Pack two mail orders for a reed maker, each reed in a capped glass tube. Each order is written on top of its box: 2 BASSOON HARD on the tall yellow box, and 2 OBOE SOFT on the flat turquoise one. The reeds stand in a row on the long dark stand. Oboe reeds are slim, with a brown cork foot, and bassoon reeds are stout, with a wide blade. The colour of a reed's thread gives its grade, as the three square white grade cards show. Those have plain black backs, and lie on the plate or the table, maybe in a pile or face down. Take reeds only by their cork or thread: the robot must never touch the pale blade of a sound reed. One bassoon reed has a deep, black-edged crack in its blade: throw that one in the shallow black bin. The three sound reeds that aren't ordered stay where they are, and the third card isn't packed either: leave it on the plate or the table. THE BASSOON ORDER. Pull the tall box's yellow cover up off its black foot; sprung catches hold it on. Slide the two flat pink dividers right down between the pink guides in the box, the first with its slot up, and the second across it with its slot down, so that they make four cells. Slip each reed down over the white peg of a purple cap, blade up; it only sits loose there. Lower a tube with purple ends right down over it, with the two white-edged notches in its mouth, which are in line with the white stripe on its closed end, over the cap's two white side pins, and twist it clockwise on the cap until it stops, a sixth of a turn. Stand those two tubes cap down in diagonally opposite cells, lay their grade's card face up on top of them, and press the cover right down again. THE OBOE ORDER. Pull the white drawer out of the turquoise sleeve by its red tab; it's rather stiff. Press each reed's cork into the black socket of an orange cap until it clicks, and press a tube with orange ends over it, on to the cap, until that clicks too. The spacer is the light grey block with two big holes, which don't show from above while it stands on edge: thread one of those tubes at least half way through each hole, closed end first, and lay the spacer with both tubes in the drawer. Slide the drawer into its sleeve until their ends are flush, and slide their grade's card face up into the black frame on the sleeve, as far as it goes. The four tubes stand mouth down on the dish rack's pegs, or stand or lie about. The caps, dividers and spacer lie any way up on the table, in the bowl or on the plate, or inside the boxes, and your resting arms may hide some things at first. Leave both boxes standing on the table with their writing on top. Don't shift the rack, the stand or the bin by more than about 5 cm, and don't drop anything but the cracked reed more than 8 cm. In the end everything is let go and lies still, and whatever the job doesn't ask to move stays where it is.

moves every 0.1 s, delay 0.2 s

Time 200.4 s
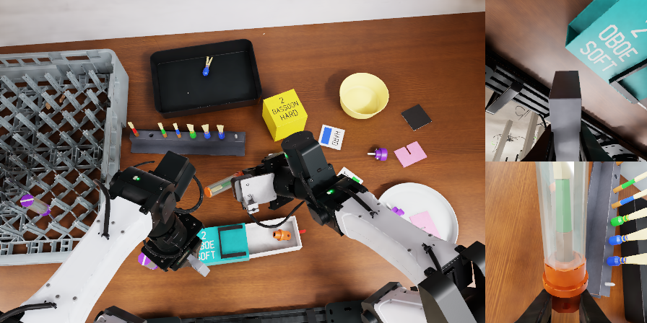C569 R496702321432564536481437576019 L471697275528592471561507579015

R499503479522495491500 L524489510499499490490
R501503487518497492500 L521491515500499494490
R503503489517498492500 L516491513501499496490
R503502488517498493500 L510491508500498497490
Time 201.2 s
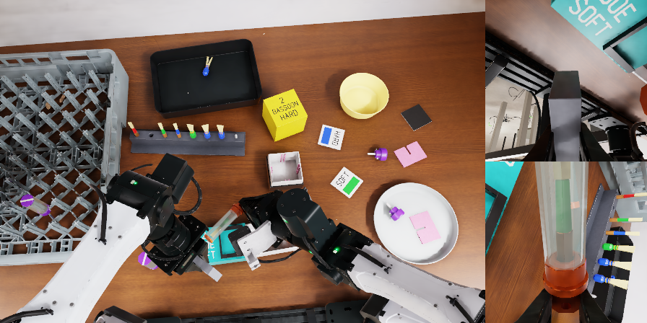C569 R496702306432556548466418547019 L476695275538587469560502580015

R502501494510499497500 L504495504
R502501495510499497500 L503497501
R502501495509500497500 L502499500
R501501494509500497500
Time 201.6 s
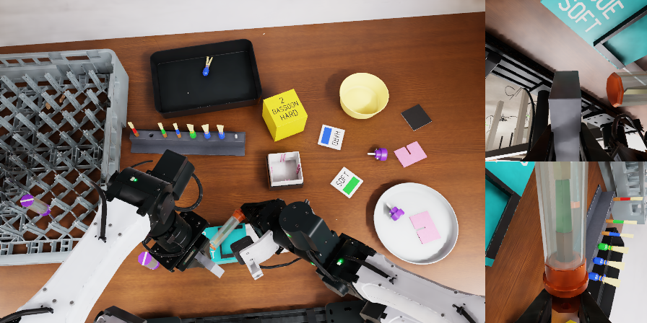C569 R497702304432553551464415539019 L478693277540587470559501581015

R501500496508500497500
R501500500506501497500
R500500502504501498500
R499500502503501499500
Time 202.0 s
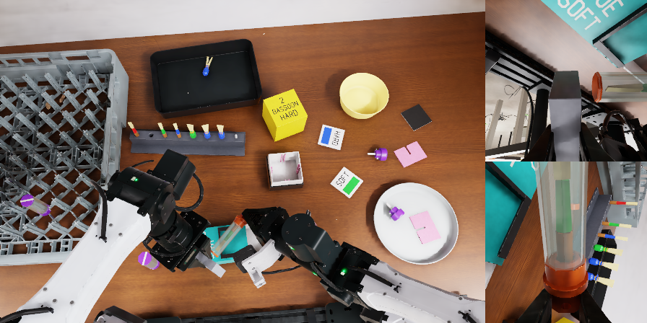C569 R498702302432550554462414533019 L478693277540587470559501581015

R498501501
R498501501
R499503501
R500504501
